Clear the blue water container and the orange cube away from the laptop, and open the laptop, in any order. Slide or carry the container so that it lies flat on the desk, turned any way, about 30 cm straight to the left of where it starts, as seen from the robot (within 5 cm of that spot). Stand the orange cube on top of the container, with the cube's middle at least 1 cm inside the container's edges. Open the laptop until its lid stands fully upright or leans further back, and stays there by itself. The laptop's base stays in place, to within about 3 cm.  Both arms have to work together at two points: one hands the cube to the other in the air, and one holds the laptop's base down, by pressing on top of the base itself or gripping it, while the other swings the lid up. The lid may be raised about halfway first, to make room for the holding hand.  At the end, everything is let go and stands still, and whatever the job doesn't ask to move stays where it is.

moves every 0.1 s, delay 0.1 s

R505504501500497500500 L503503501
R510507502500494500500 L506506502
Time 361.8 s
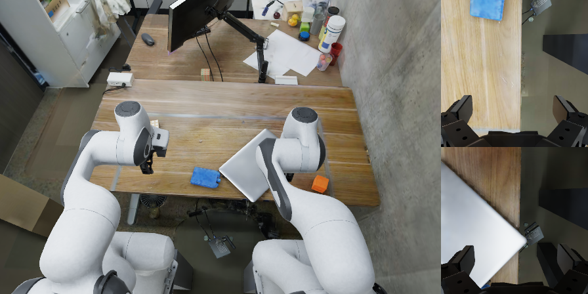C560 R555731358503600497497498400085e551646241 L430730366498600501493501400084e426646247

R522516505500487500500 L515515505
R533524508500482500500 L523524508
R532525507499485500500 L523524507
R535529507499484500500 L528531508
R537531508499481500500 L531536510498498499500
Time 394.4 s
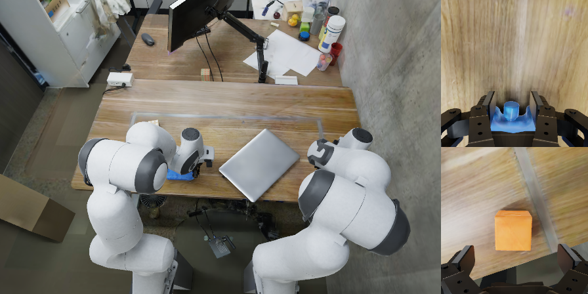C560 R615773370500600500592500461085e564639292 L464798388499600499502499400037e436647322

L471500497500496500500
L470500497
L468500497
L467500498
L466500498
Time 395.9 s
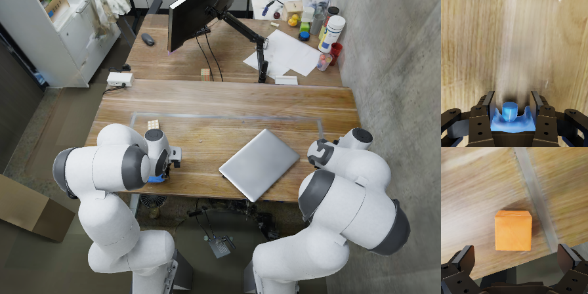C560 R615773370500600500592500461085e564639292 L428799385498600498506498400037e425645318

L475500500
L483497501
L489494502
L497483502
L503473502
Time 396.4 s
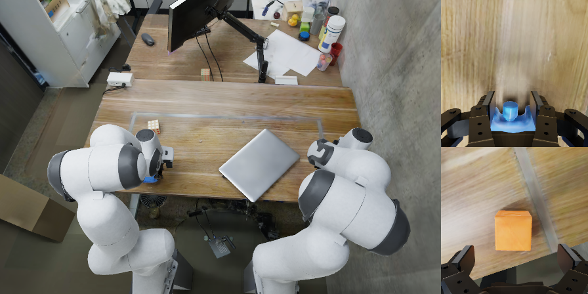C560 R615773370500600500592500461085e564639292 L422798385499600498506498400037e424644315

L503457501
L501444500
L495434499
L489429498
L488440498
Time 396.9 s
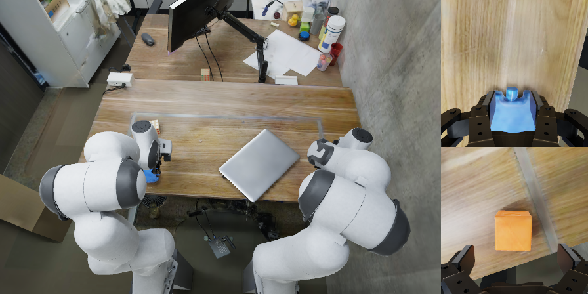C560 R615773370500600500592500461085e564639292 L421780385498600498506498400037e427640302

L489454498
L493475500
L496491501
L499501502
L499505502
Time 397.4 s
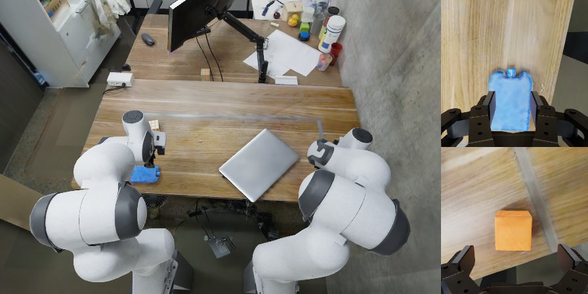C560 R615773370500600500592500461085e564639292 L419767385497600500506500400037e430637288

L499504502
L499504503
L499503503
L500503504
L500503504
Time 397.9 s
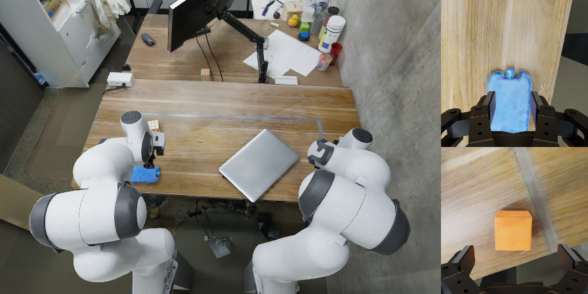C560 R615773370500600500592500461085e564639292 L419767384499600499506499400037e429637288

L500502504
L500501505
L500500504
L500499504
L500499503
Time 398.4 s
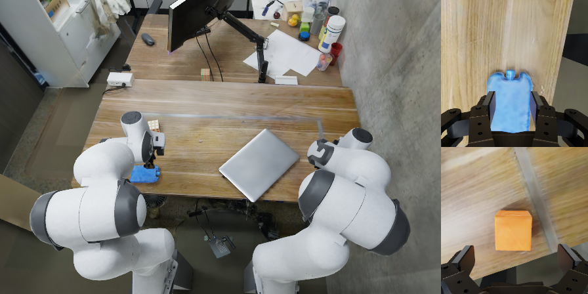C560 R615773370500600500592500461085e564639292 L419768385499600499506499400037e429637289

hold
hold
hold
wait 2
R499506500 L501499499500500499500
R499512501 L503499500500500498500
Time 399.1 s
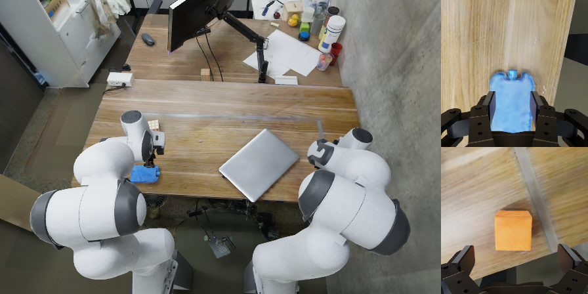C560 R615773370500600500592500461085e564639293 L419768385499600499506499400037e429637290

R499526502 L506498501500500495500
R499539502500501500500 L508497503500500493500
R500547503 L512495505500500490540
R501550501 L516494506500501488540
R503548500 L520494507499502487540
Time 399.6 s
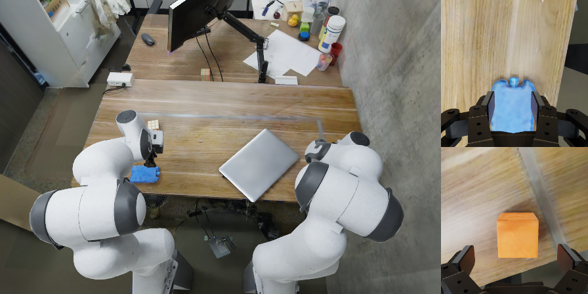C560 R613782371498600500591502458085e563642301 L421767387509600501507500400052e429637290

R504545500 L523494507499502486533
R507538500 L524494508499502485521
R508531500 L524494508499502485509
R509521501501499498460 L524494508499502485500
R509513502501499498460 L524493508499502485500
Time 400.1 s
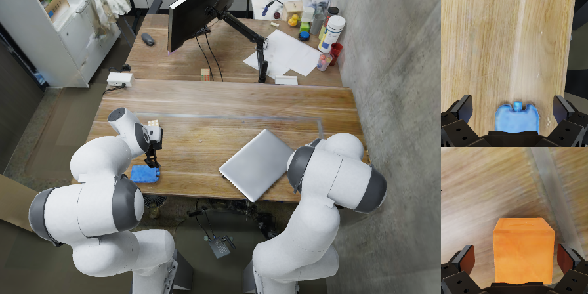C560 R612795370499600498591500459082e563646313 L428765389528596501505499400084e427638292

R508507503502499499460 L524493508499502485500
R507504503502499499460 L524493508499502485500
R507503503502499499460 L524493508500502485500
R507503503502498499460 L524493508500502484500
R506501503502498499460 L524493508500502484500
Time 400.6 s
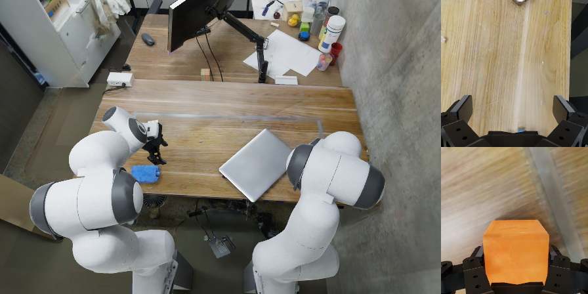C560 R613796370499600499591500459051e563647315 L436763392546589501504499400084e426638296

R506499502501499500490 L524493508499503484500
R502487501501499504490 L524492508499503485500
R499476501502498507490 L524492508499503485500
R485468504503497513490 L524493508499503485500
R472461506504497517490 L523493507500503485500
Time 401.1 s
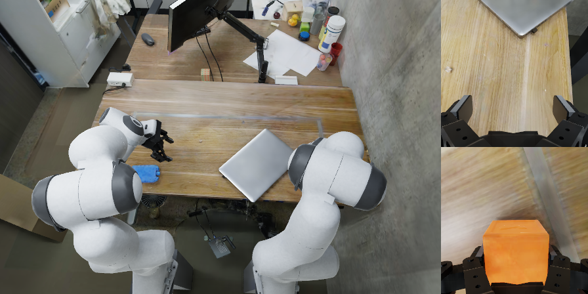C560 R614794371496600500592504460051e564646313 L443760395563578500503498400084e425639301

R470464505504497516490 L519494505500502489500
R462469507505497516490 L517494504499502490500
R457475507505497516490 L517493503499502490500
R451478507504496517490 L518492503499503489500
R463483504503497513490 L514494502500503492500
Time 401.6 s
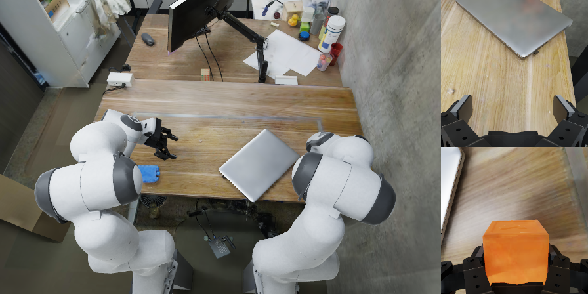C560 R601785376476597505590524464051e564643306 L448759397573569500502498400084e424640306

R463483505503497513490 L513495502500502492500
R461482506503497514490 L514494502499502491500
R455479507503497517490 L516493502499502489500
R465482505503498513490 L513494502499502492500
R464481505503498513490 L513494502500503492500
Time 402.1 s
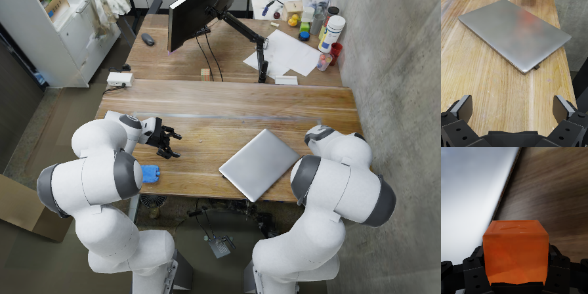C560 R587781380461592507586540468051e563642304 L452758399579561500501498400084e423642309

R461480505504497514490 L514493502500503491500
R455478506504497517490 L516491503500503489500
R465481504503497513490 L512493501499502491500
R465481505503497513490 L512494502499502491500
R462480506503497514490 L512493502499502490500
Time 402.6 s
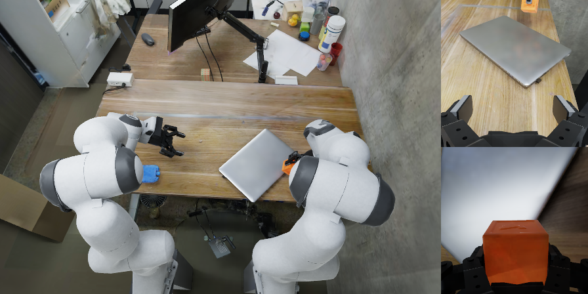C560 R574776384446584509580554472051e562642304 L456757400584554499500498400084e423643313

R455478507503497516490 L514491502500502489500
R466482505503497513490 L511493501500502491500
R465483505503497513490 L512493501500502491500
R462483506503497514490 L513492501499503491500
R457482507503497516490 L515491502499503489500
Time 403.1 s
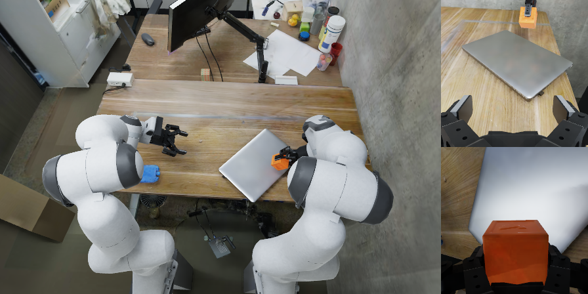C560 R560771388433573512570568477051e561642305 L459756402589545499500498400084e422645317

R467487505501497512490 L512492501499503491500
R466489505501497512490 L513492502500503491500
R463489507502497513490 L514492502500502490500
R457488509502496516490 L516490502500502489500
R467492506501496512490 L513492500500503491500
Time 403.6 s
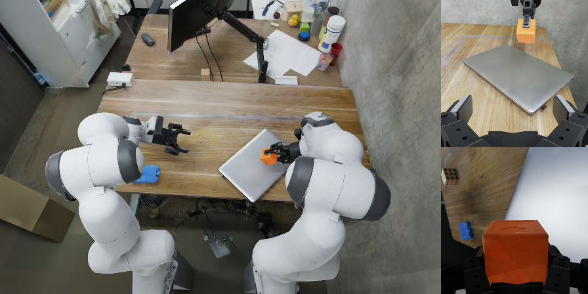C560 R546764392421560513557580483051e560643306 L463754403594535499500498400084e421647321

R466492507501496512490 L514492500500503491500
R463490508501496513490 L515491501500503490500
R457488509502496515490 L517490502500503489500
R466491506501496512490 L514491501499503491500
R465492507501496512490 L514492501499503491500
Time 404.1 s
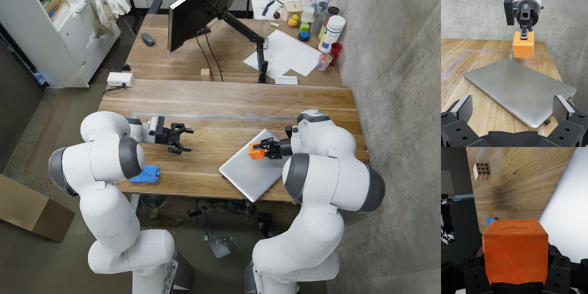C560 R533760396412546512544589488051e559644311 L467753405597526498499499400084e420649325

R462490508502496513490 L514491501500503490500
R457488509502496515490 L516489502500503489500
R466492506501496512490 L514491500500503491500
R464492506501495512490 L514491501500503491500
R462490507502495513490 L514490501500503490500
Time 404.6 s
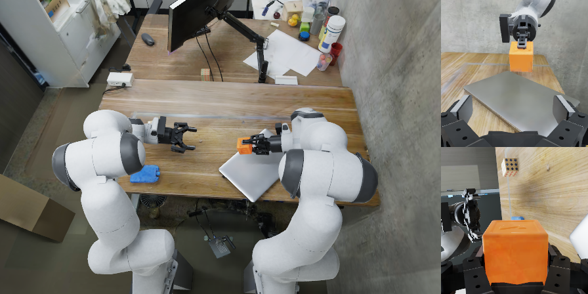C560 R520756400405531511530595492051e558647316 L470752406599517498498499400084e420651329

R457487509502495515490 L515489501500503489500
R466491506501496512490 L513490500500503491500
R467493505501496511490 L512491499499503492500
R470493505501496510490 L511491499499503493500
R471492504501496510490 L510490498500503493500
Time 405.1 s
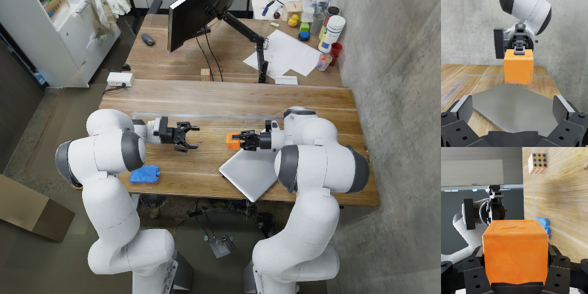C560 R507752404402515509515599497051e557650322 L473751407600508498498499400084e419654332

R474493504501497509490 L509490498500503494500
R477494503501497508490 L508491498500503495500
R482496501500497506490 L508491497500503495500
R485497500500497505490 L508491497500503496500
R487497500500497505490 L508491497499503496500
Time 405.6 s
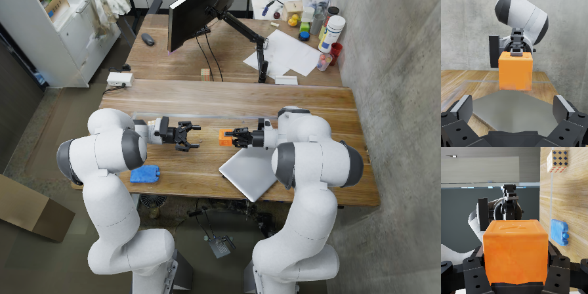C560 R500749406400506507506600499051e556653326 L474751408600505498498500400084e419655334

R487497499500497505490 L507491497499503496500
R487497499500497504490 L507491496499503496500
R487497499500498504490 L507491496499503496500
R488497499500498504490 L507491496499503496500
R490498497500498503490 L507492496499503496500
